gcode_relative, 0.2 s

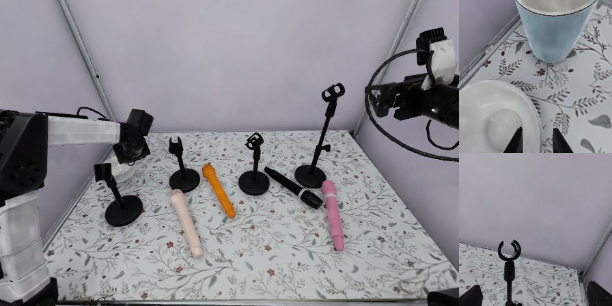R 357 -336 395, 98 18 -11, 20 -97 15, 92. L 486 391 85, 51 48 -72, 61 -79 -9, 27. Camera -91 9 579, 77 2 -64, 2 -100 -1

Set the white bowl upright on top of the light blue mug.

T2 G91 G1 X2.0 Y2.3 Z-3.1 A-0.1 B0.1 C0.0 S25.6
